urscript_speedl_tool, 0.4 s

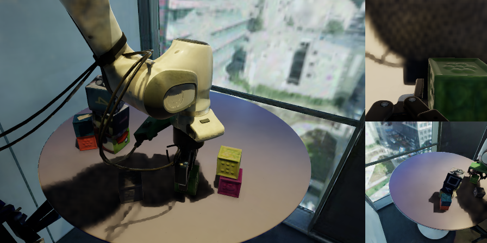R 23 412 432, 0 100 0, 27 0 96, 73. Camera 439, 1 49 87, 100 -3 0

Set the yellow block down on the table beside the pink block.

speedl(in_tool([0.000, 0.000, -0.009, 0.01, 0.01, 0.00]), a=5)
rq_move(42)
